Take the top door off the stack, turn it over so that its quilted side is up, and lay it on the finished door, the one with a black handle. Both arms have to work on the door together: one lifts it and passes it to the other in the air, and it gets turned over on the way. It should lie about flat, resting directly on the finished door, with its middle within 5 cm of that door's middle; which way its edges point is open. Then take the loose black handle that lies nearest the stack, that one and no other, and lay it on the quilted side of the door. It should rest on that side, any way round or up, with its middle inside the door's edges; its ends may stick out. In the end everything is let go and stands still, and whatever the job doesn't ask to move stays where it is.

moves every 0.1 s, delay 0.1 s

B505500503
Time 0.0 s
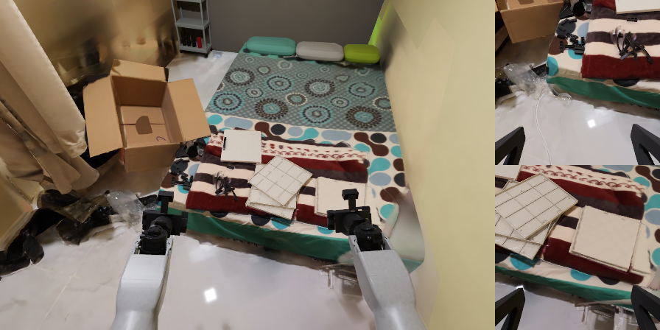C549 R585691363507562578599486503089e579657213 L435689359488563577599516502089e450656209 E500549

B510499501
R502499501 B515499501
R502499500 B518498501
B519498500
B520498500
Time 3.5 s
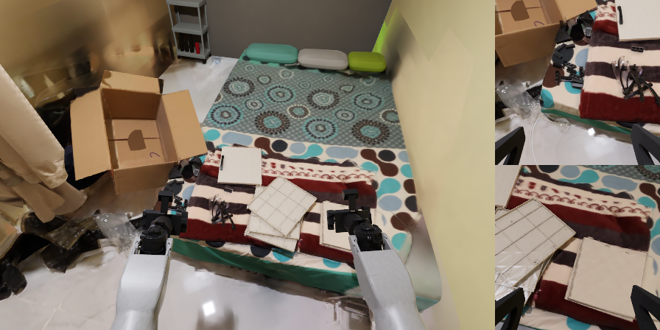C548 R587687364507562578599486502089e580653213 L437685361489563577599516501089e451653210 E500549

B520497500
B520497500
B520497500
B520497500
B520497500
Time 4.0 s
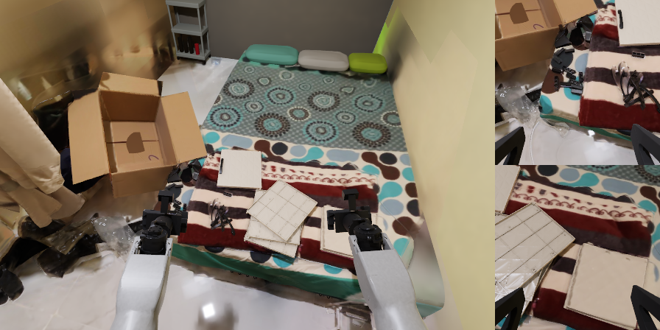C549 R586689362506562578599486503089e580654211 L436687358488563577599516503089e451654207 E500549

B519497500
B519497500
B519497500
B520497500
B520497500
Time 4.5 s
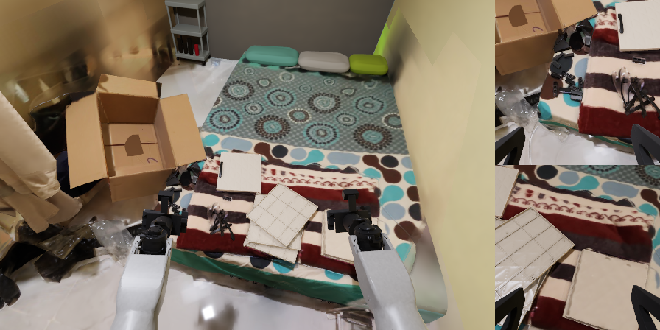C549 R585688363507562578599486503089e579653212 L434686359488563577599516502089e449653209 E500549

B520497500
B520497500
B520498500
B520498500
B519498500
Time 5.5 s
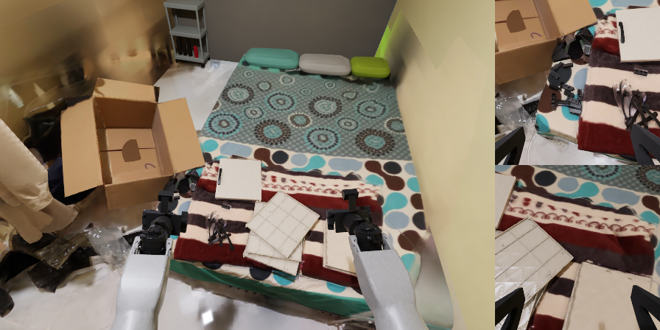C549 R585687365507562578599486502089e578653214 L435686362488563577599516502089e448653211 E500549

B520497500
B520497500
B520497500
B520497500
B519497500
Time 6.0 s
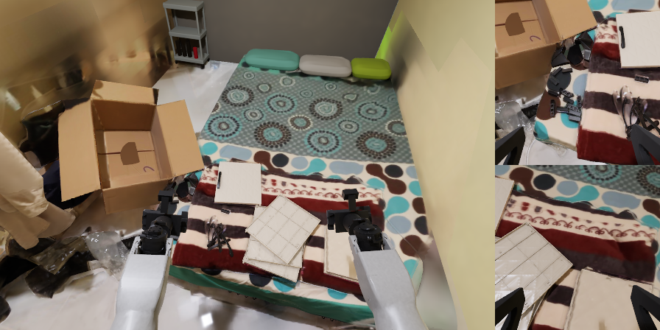C549 R584688363507562578599486503089e578654212 L434686359488563577599516502089e449653208 E500549

B519497500
B519497500
B520497500
B520498501
B520498500
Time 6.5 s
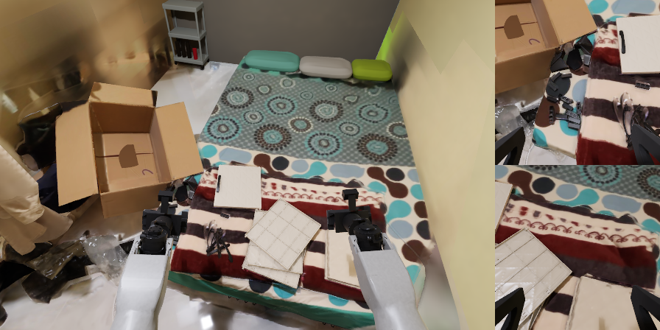C549 R586692364507562578599486503089e580657212 L436690360488563577599516502089e451657209 E500549

B520497500
B520497500
B520497500
B520497500
B519497500
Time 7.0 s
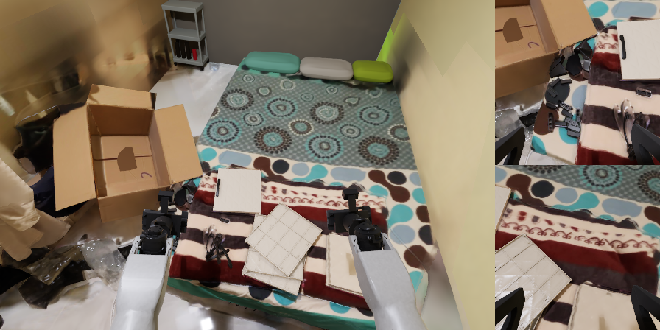C549 R584690361507562578599486502089e577655210 L434688358489563577599516501089e448655207 E500549

B519497500
B519497500
B520497500
B520497500
B520497500
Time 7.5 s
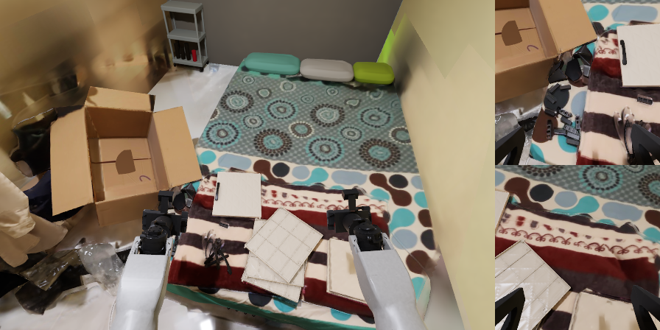C549 R583687358508562578599486501089e574653207 L433685358490563577599516500089e444652207 E500549

B520498500
B520498500
B520498500
B520497500
B519497500
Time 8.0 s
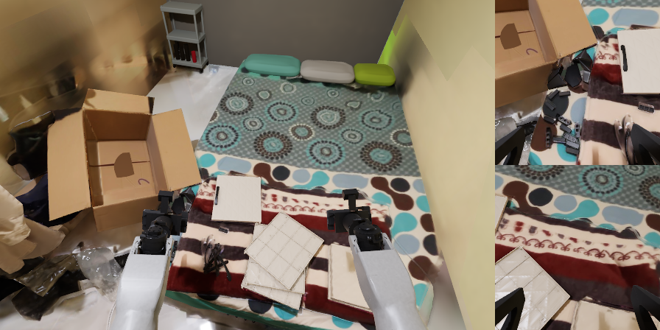C548 R586687365507562578599486502089e579652214 L436685362489563577599516501089e450652211 E500549

B519497500
B519497500
B519497500
B520497500
B520497501
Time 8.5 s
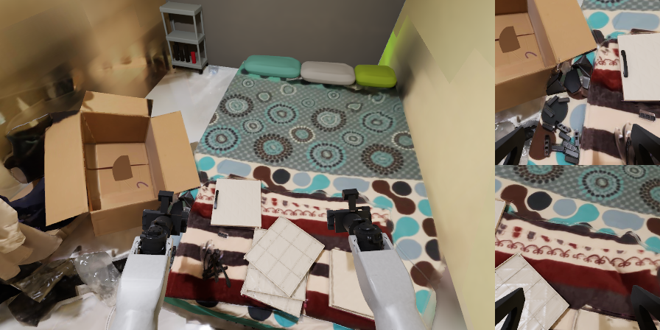C549 R584687364506562578599486504089e580653213 L435685358487563577599516503089e451653208 E500549

B520497500
B520497500
B520497500
B520497500
B519497500
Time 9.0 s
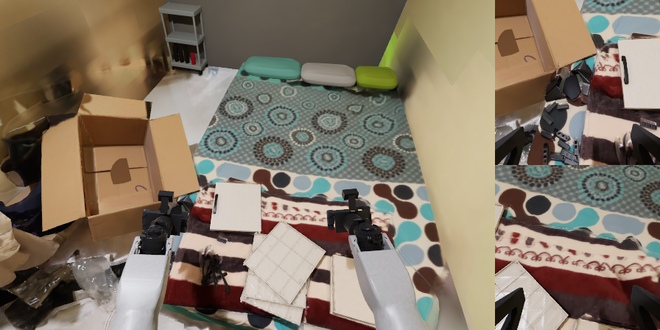C548 R587687363506562578599486503089e582653212 L437685358488563577599516503089e453652208 E500549

B519497500
B519498500
B515498500
B510498500
B505498500
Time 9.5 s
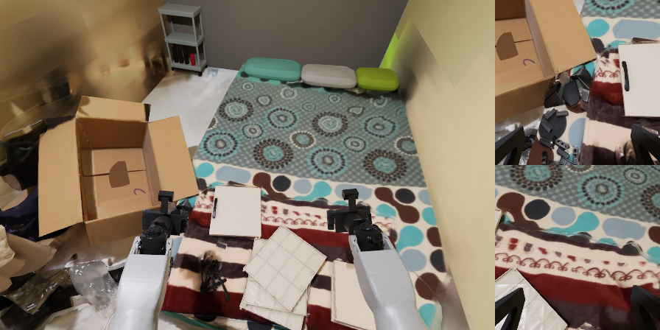C549 R587689363507562578599486503089e581655211 L437687359488563577599516502089e452655208 E500549

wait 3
R500507500e500507500 L500507500e500507500
R500514500e500514500 L500514500e500514500
R500521500e500520500 L500520500e500520500
R500523500e500522500 L500523500e500522500
R500523500e500523500 L500523500e500523500
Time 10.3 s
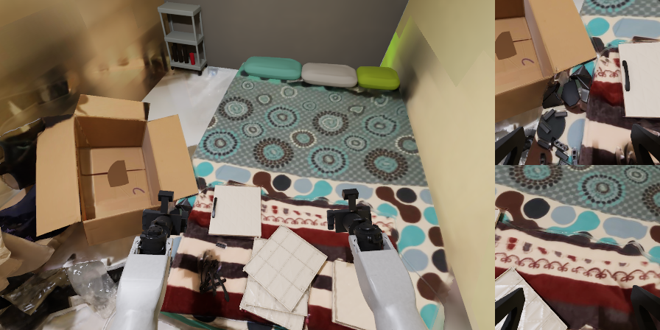C548 R583685364507562578599486502089e576651213 L433684361489563577599516501089e446651210 E500549

R500523500e500523500 L500523500e500523500
R500523500e500523500 L500523500e500523500
R500523500e500523500 L500523500e500523500
R500523500e500523500 L500522500e500523500
R500523500e500522500 L500522500e500522500
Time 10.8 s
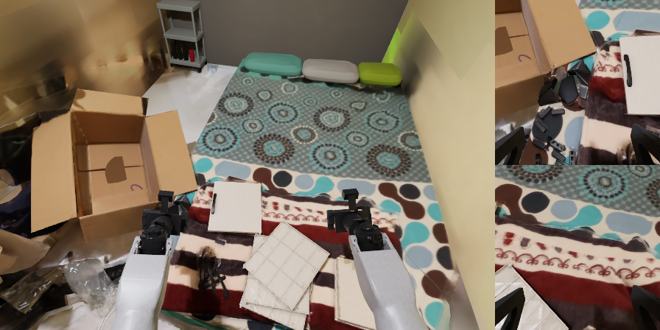C549 R584686359506562578599486504089e580652208 L434684353487563577599516503089e451651203 E500549

R500523500e500522500 L500523500e500522500
R500523500e500523500 L500523500e500522500
R500523500e500523500 L500523500e500523500
R500523500e500523500 L500523500e500523500
R500523500e500523500 L500523500e500523500
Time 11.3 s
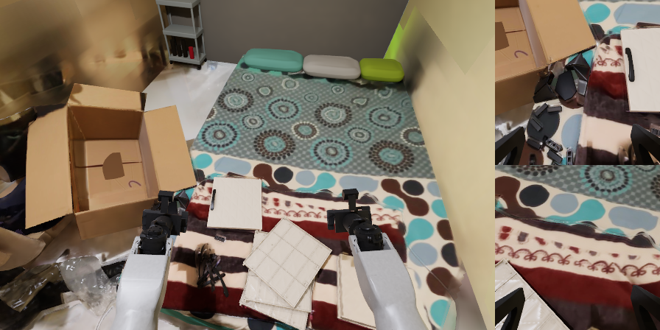C549 R585687360508562578599486501089e578652209 L435685358489563577599516501089e448652207 E500549

R500523500e500523500 L500523500e500523500
R500517500e500517500 L500516500e500517500
R501510500e500510500 L500510500e500510500
R500506500e500506500 L500506500e500506500
R500505500e500506500 L500505500e500506500
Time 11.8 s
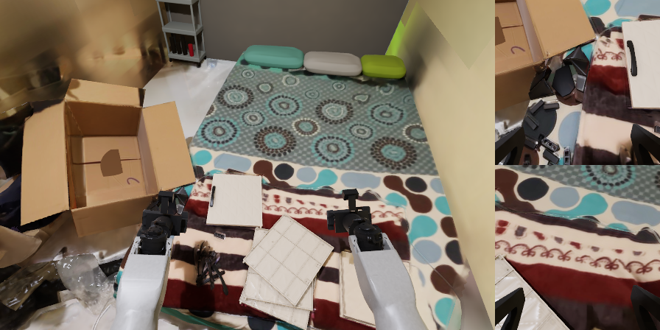C548 R586686364507562578599486502089e579652213 L435685361488563577599516502089e449652210 E500549

R500505500e500506500 L500504500e500506500
R500505500e500507500 L500504500e500507500
R500505500e500507500 L500505500e500507500
R500504500e500506500 L500505500e500506500
R499504500e500506500 L500504500e499506500
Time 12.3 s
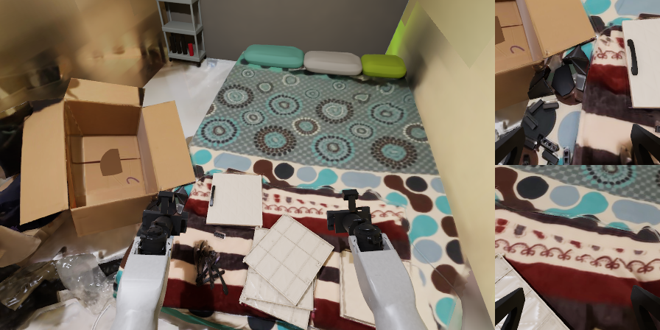C548 R586687364507562578599486502089e579652213 L435685361488563577599516502089e449652210 E500549

R500504500e500507500 L500504501e499507500
R500505500e500507500 L499505501e500507500
R500505500e500506500 L500505500e500506500
R500505500e500506500 L500504500e500506500
R500505500e500507500 L500504500e500507500
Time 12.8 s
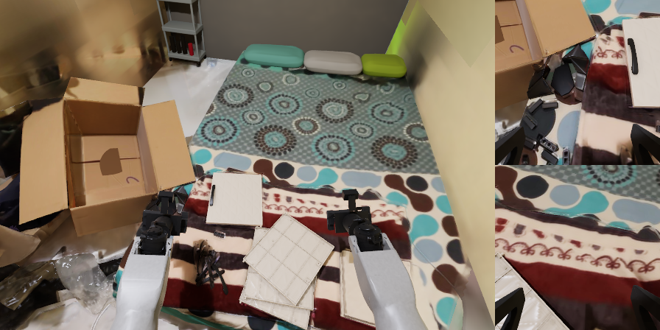C548 R588688363507562578599486502089e581654212 L438687360489563577599516501089e451653209 E500549

R499505500e500506500 L500505500e500506500
R499503500e500504500 L500504500e500504500
R500502500e500504500 L500502500e500504500
Re500503500 Le500503500
Re500503500 Le499503500
Re500503500 L500502500e499503500
hold
hold
R500502500
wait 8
R500502500
hold
R500506497499499500500 L507505495498499495500
R500510494 L514508490497499491500
R501520488497497498481 L531515480494498481500
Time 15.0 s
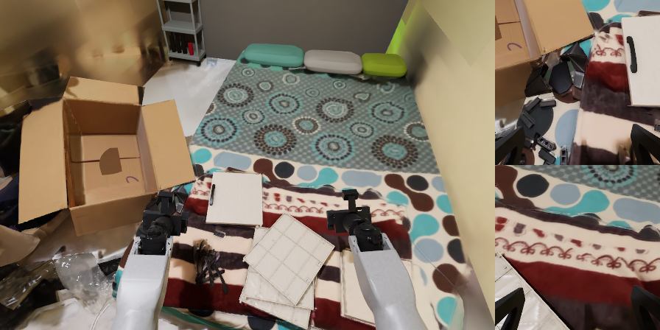C548 R588688363507562578599486502089e581653211 L439687359490564576599513502089e453653209 E500549

R501528483496495497481 L543522471491497473500
R502536477495494497475 L552527465489496467500
R504537476494494497485 L556527464488496466500
R503536477494494497477 L555527463488496466500e534499483
R503534478495494497485 L555526464488496465500e527498483
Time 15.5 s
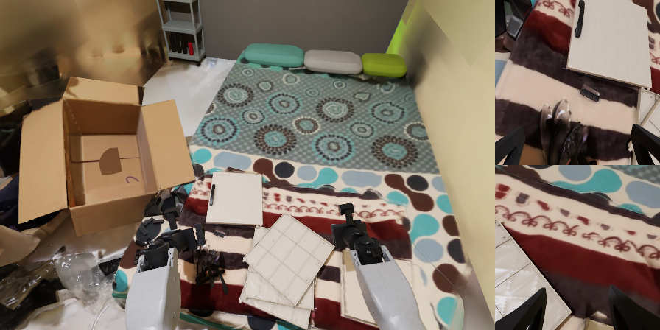C548 R588703354502568573597482514044e588652206 L463697344527571565589457511089e470653202 E500549

R503534478495494497476 L551527463488496466500
R502536477495494497484 L548529462487496467500
R502534478495495498481 L548527463488497469500e488500478
R502532479495495498490 L547527463488498470500
R502524485496496498488 L528523471491498479500
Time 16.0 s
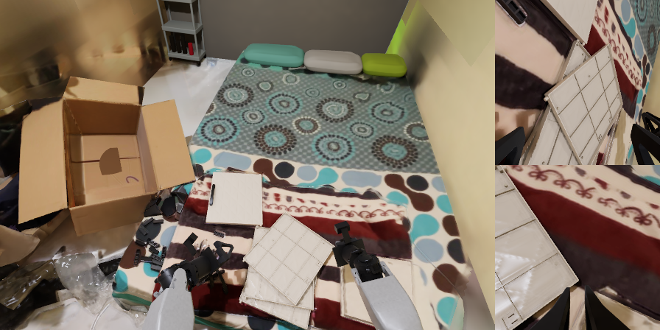C548 R588718344499573568595479524005e593651202 L490707329563554556549417526089e474652194 E500549

R502517490498497498495 L518517480494498487500
R501508496 L510507492498499493500e492501495
R500504498 L504501499e490502498
R500502499
R500502499 L494502501
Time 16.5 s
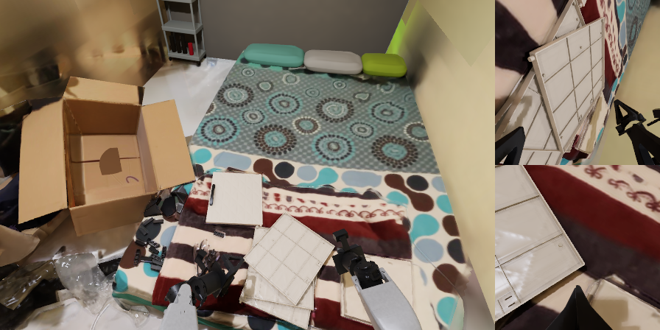C548 R589722341498575567594478527000e595651201 L496712323569549554538413531089e472652191 E500549

R500502500 L497502501
R500502500 L499502501
L499502501
R500502500
R500502500
hold
R500502500
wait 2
R498506505
R496510510
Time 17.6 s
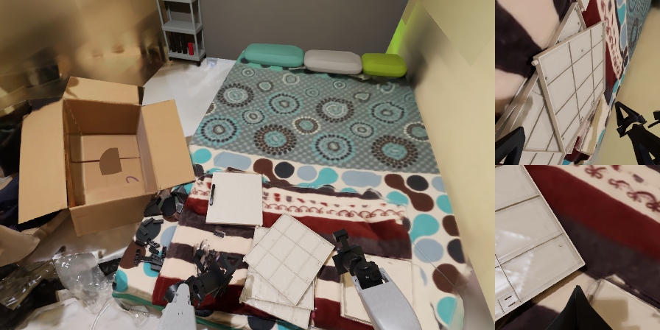C548 R589723341498575567594478527000e595651202 L495712323568549554538413531089e472652191 E500549

R492519519499500501500
R490522530
R491522525
R494521513
R499516505
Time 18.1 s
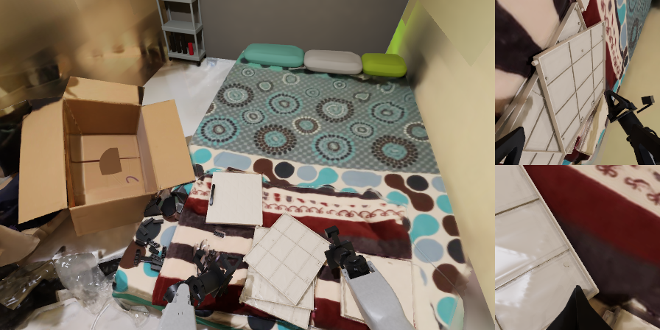C548 R585732351497574567594479528000e591652212 L495712323568549554538413531089e472652191 E500549

R499518497
R499513499
R498513499
R498511498
R498508498
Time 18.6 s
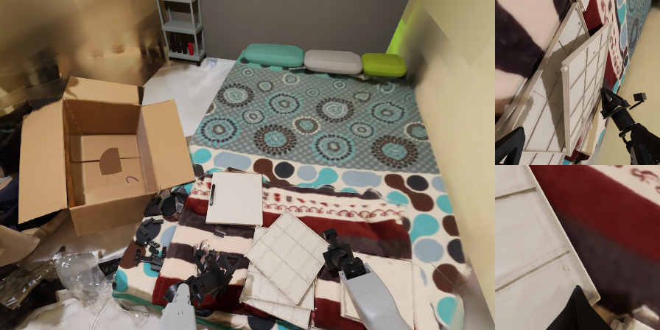C548 R586738350498574567594478528000e590652214 L495712323568549554538413531089e472652191 E500549

R498506498
R498505498
R497505498
R497504498
R498504498
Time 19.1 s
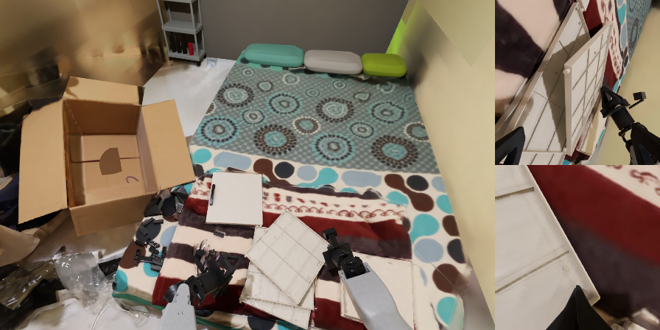C548 R586738351498574567594478527000e590652215 L495712323568549554538413531089e471652192 E500549

R498504498
R498504498
R498504498
R498503499
R498503499
R499503499
R498503498
R499503498
R499503498
R499503499
R499503499
R499503499
R499503499
R499503499
R499503499 L506505505502501500500
R499503499 L512508510504502501500
R499503499 L523515521507503501487e472506521
R499503499 L531519529510504500487e470506532
R499503499 L526521528507503501493
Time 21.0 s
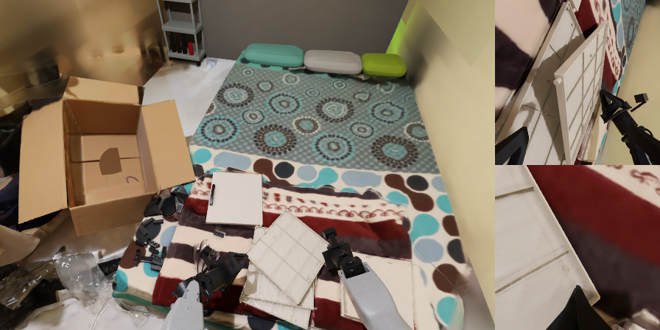C548 R586738351498574567594478527000e590652215 L503715329570545556539411523079e468653196 E500549

R499503499 L516520525503501502500
R499503499 L518512523
R499503498 L524514517e502502525
R499503498 L521510512e500502519
R499503498 L512506509
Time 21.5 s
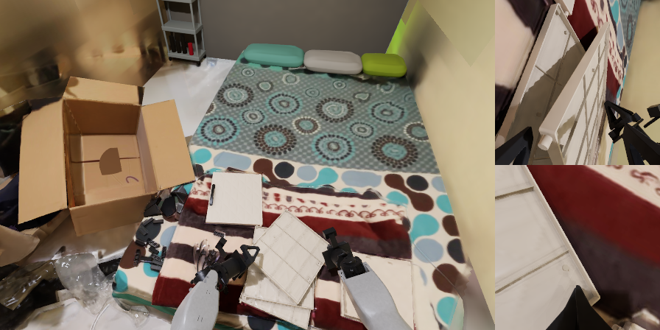C548 R586738351498574567594478527000e590652215 L513723339570543556541410518076e464654209 E500549

R499503499 L501500506503499497478
R499503499 L499496502506499494478
R500503499 L498496498507500493466
R500503498 L498496497508500492479
R499503498 L498496497508501492467
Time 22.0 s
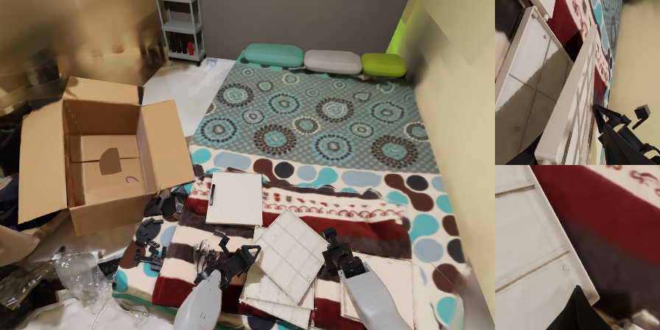C548 R586738351498574567594478527000e590652215 L514721341573532561533406510036e463654212 E500549

R499503498 L499495498508501493479
R499504498 L500497499504500496479
R499504498 L500498502502500499487
R500504498 L501499502501500499488
R500504498 L500499502501500499488
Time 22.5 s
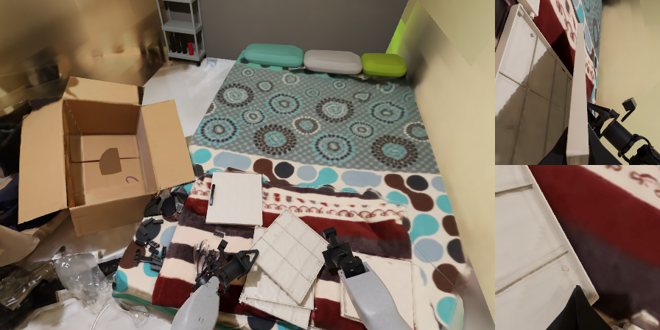C548 R586737351498574567594478527000e590652215 L514720340576521562526403502012e461654212 E500549

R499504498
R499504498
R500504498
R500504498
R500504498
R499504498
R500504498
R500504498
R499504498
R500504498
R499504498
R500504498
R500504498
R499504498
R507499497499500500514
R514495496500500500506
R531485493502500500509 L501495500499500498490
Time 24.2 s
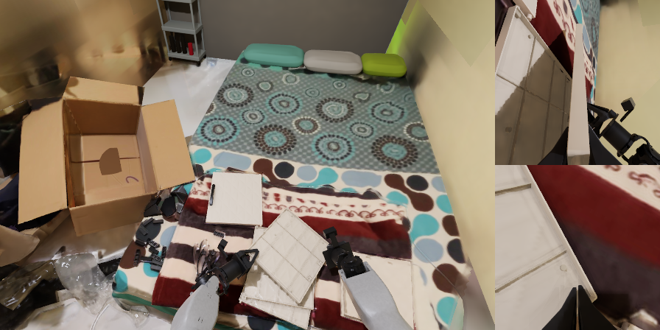C548 R587737351497574567594479528004e591652214 L514720340576521562526403501012e461654213 E500549

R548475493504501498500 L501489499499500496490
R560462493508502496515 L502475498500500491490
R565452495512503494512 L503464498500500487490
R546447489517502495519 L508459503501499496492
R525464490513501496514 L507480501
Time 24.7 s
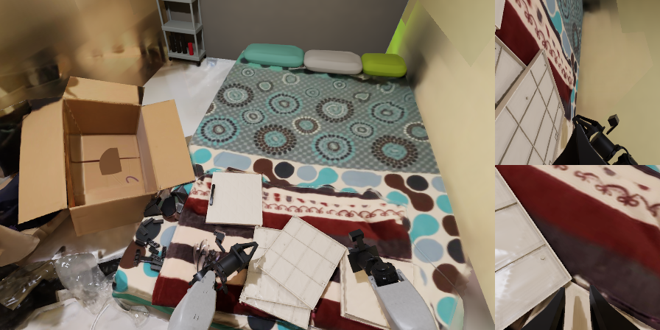C548 R609721345500566575594474523027e601649203 L513705344575513564517402500000e461654210 E500549

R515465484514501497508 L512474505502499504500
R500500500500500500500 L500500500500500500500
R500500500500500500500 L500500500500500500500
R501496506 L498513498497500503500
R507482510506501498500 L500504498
